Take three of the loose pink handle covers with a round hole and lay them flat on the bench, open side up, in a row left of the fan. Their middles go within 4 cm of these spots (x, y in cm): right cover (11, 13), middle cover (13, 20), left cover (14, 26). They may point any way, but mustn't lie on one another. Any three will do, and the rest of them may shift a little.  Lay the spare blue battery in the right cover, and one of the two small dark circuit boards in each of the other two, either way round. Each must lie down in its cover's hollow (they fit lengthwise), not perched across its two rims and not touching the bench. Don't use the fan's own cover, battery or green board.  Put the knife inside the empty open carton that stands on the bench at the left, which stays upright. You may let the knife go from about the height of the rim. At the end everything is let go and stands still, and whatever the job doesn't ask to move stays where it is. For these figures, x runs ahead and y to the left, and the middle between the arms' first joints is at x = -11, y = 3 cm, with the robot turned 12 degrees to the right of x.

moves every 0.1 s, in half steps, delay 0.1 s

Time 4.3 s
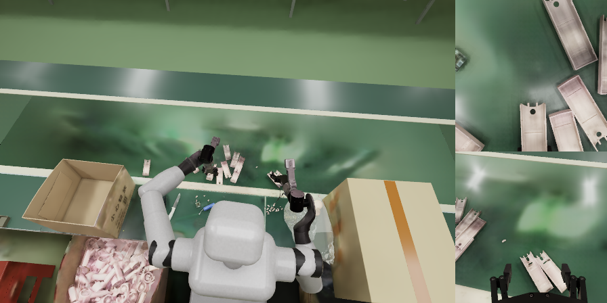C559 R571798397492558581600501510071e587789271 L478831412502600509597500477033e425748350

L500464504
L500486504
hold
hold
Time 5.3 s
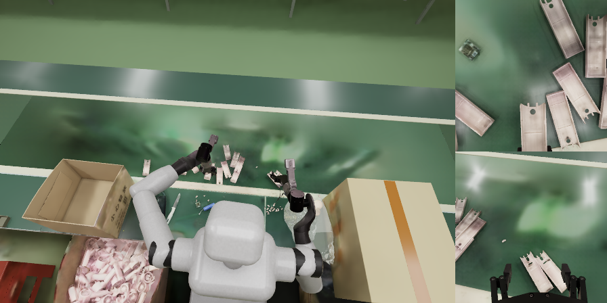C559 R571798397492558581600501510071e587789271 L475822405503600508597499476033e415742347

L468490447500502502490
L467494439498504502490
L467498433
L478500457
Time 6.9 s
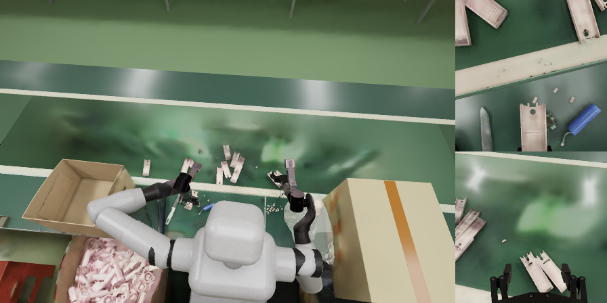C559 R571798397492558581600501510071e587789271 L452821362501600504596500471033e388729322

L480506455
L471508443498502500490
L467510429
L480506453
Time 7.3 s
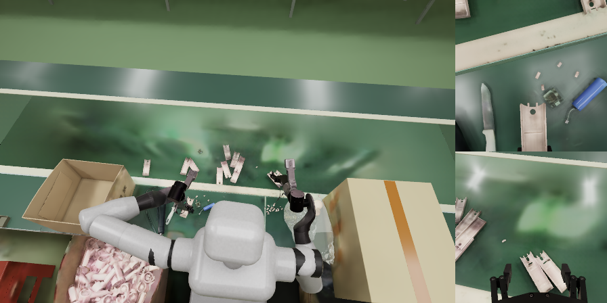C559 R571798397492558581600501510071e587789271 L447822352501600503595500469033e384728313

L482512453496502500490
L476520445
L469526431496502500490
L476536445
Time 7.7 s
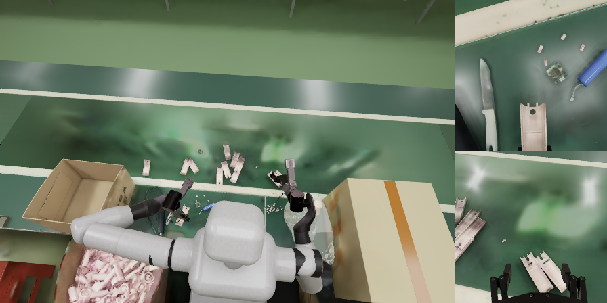C559 R571798397492558581600501510071e587789271 L442825342500600502595500467033e381726305

L484544461496500500490
L491540476
L496530490
L500520498
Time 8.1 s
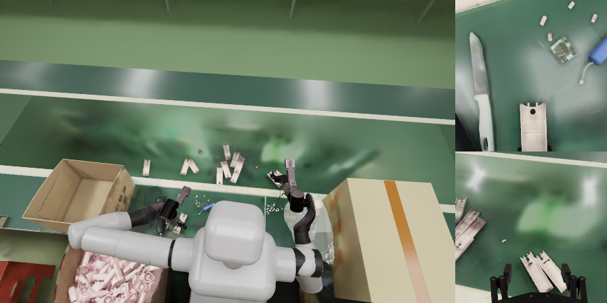C559 R571798397492558581600501510071e587789271 L440832337500600501595500467033e380726303

L500514498
L500508498498500500514
L500506498498500500511
L500502498500500500508
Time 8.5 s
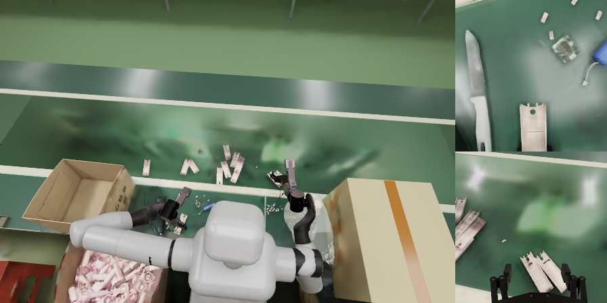C559 R571798397492558581600501510071e587789271 L440834337500600500594500467043e381727304

hold
hold
hold
L500488500
L500476500
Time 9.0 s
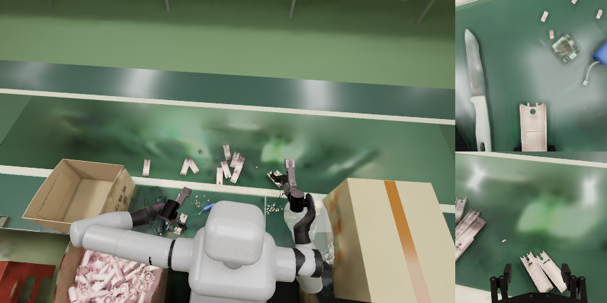C559 R571798397492558581600501510071e587789271 L440833336500600500595500467043e380726303

L500458504
L500446504
L500464506
L500488508
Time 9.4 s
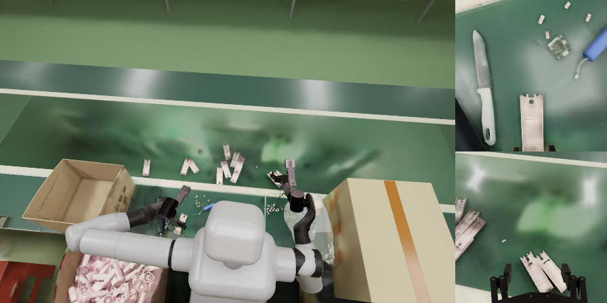C559 R571798397492558581600501510071e587789271 L440825336500600500595500467043e380724300

hold
hold
L507490518500512502500
L514482535498522502500
L526482549500532500500
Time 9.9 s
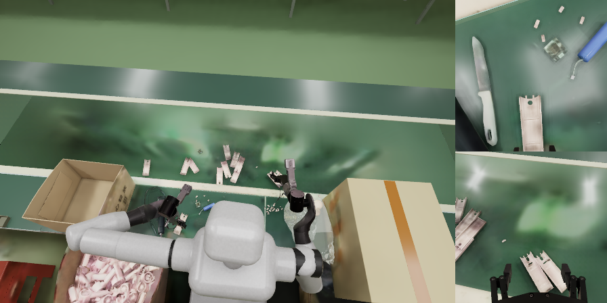C559 R571798397492558581600501510071e587789271 L442824339500600498592500460043e381725303

L530488553500536502500
L534492551498538502500
L534492551498538502500
L534494553500538502500
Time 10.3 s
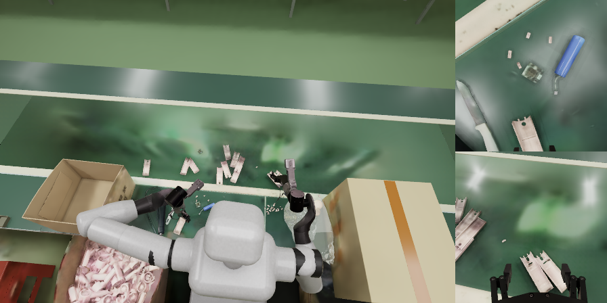C559 R571798397492558581600501510071e587789271 L448822348498600497577500436043e385727316

L534496555500538502500
L534496553498538502500
L530494555498538502500
L525492559500538504500
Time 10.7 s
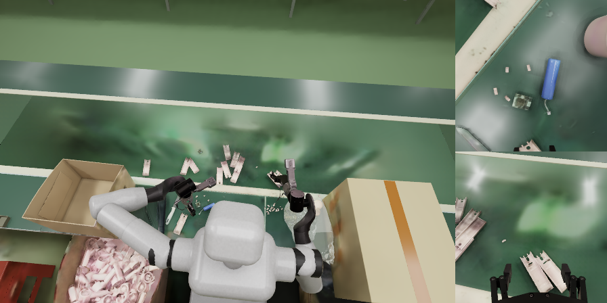C559 R571798397492558581600501510071e587789271 L455821358497600496556498417043e393724330

L527494559502538506500
L528496555500538506500
L530498551498538504500
L530498553500538504500e574438553
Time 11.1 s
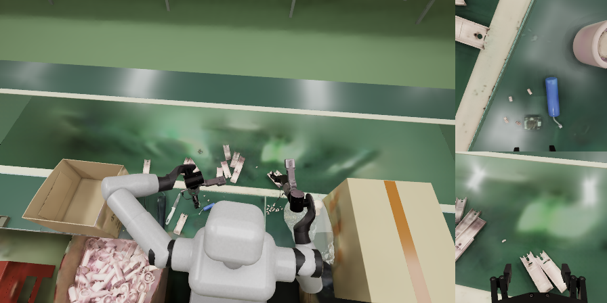C559 R571798397492558581600501510071e587789271 L461821369493600497531499405043e405715343

L528496555500538504500e578436547
L525494559502540506500
L527496557502538506500
L530496553502538504500
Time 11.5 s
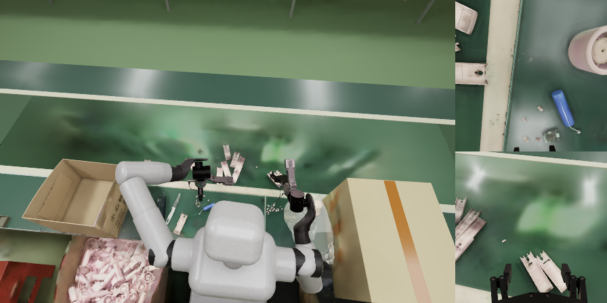C559 R571798397492558581600501510071e587789271 L468821379490600499502499400043e419707351

L530496555502538504500
L528496555502538504500e541508518
L530496555502538504500e533518515
L536502546500536502500
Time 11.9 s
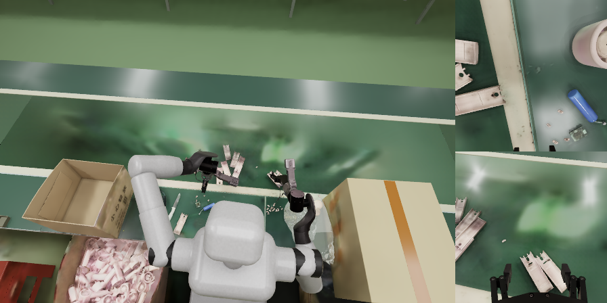C559 R571798397492558581600501510071e587789271 L474820390488599503474500403043e430705355

L536500548500536504500
L530500551502538504500
L530500553502538504500e525528511
L530500551502536504500e519536511
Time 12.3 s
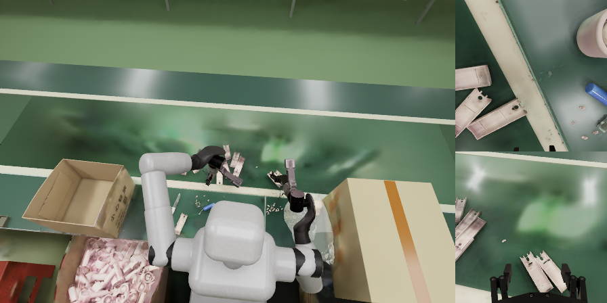C559 R571798397492558581600501510071e587789271 L480819401486599508447500415043e438707358

L538502546500536500500
L536500546500538502500
L532500551502536502500
L530500551504536502500e524530507
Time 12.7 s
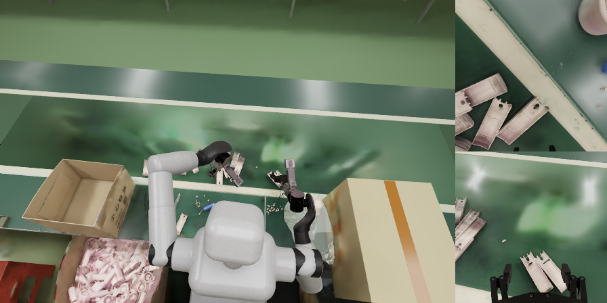C559 R571798397492558581600501510071e587789271 L488819411489599512426500433043e444712359

L530500551504538502500e522534505
L534502543500534500500
L528500537502528502500
L521500531502522502500
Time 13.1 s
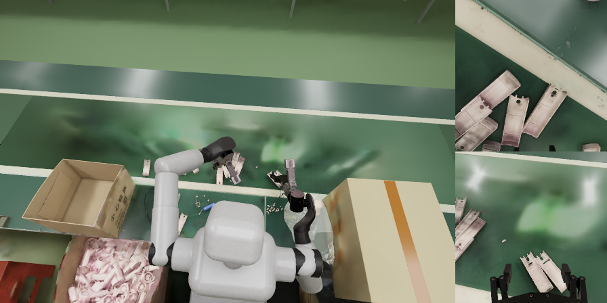C559 R571798397492558581600501510071e587789271 L494819420491598517411500453043e449716360

L511502518500512500500e506520502
L509502516502508500500e500520500
L511502514500510498500
L511500514500512500500
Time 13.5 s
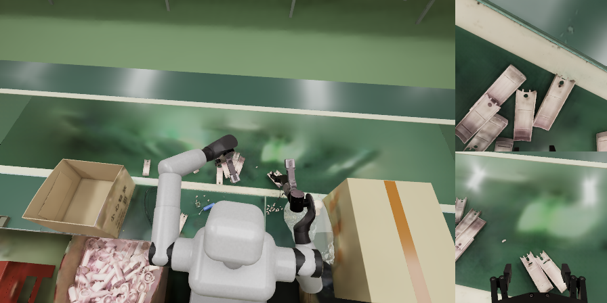C559 R571798397492558581600501510071e587789271 L496819424492598518408500462043e451719360

L509500514502510500500
L509502512500510500500
L509502512500510500500
L509502514502508500500
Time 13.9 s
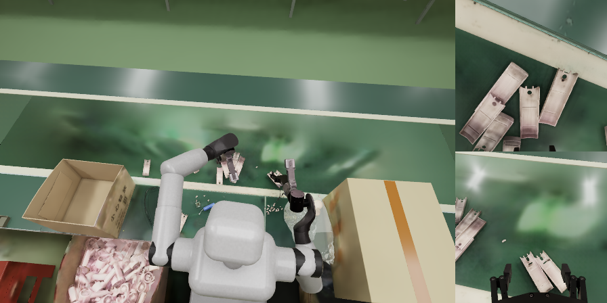C559 R571798397492558581600501510071e587789271 L498819426494598520405500469043e453720360

L504502508
hold
Le496512500
Le496512500
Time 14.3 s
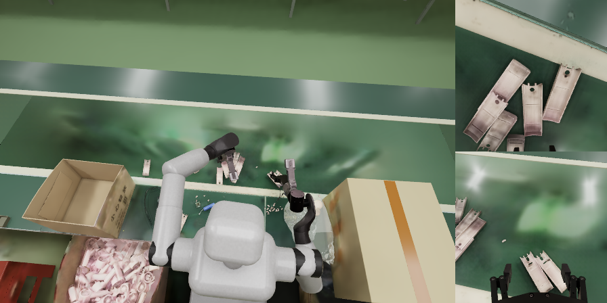C559 R571798397492558581600501510071e587789271 L498819428494598521404500471043e454721360

hold
hold
hold
hold
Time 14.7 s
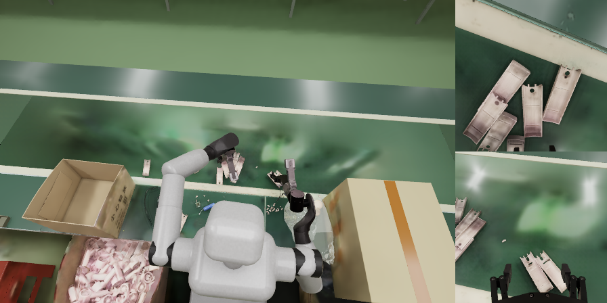C559 R571798397492558581600501510071e587789271 L498819427494598520404500471043e454722360

hold
hold
hold
L498516504500502500507
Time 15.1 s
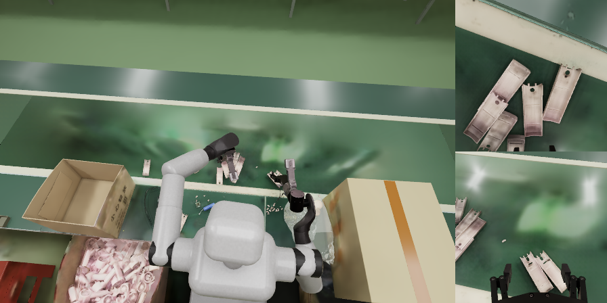C559 R571798397492558581600501510071e587789271 L498819427494598520404500471043e454723360

L496532508498502500507
L496552508498500500505
L497562512
L498554506
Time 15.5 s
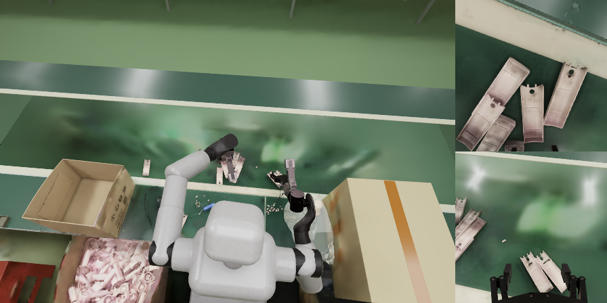C559 R571798397492558581600501510071e587789271 L497827430495598520404500471050e457728360

L500542502
L500528500
L500522500e510530494
L502514502e508526494
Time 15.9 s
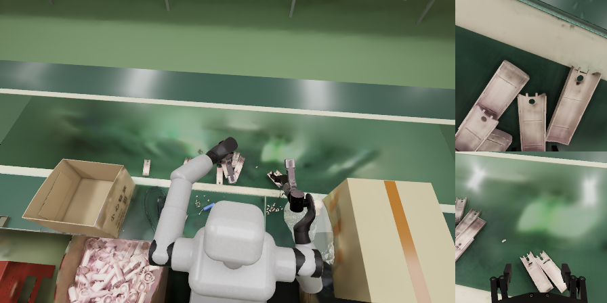C559 R571798397492558581600501510071e587789271 L496834431493598520404499472050e461734359

L506512496
L504504498498500500473
L502500500498500500473
L504500500500500500483
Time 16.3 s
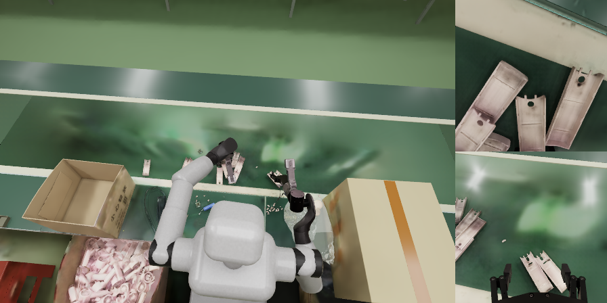C559 R571798397492558581600501510071e587789271 L497835431494598519404500471033e461737358

L504502498500500500491
L504500498500500500491
L502500500500500500492
L502488500
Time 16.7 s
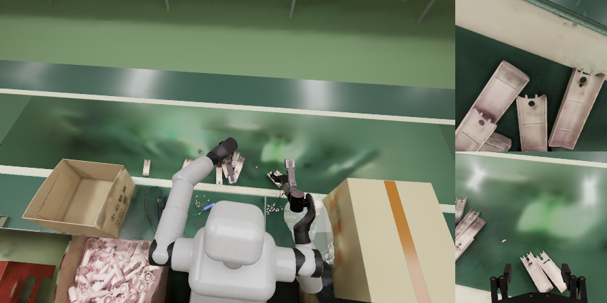C559 R571798397492558581600501510071e587789271 L497835430494598519404500471033e461736358

L502474500
L500454502
L498444504
L500462506
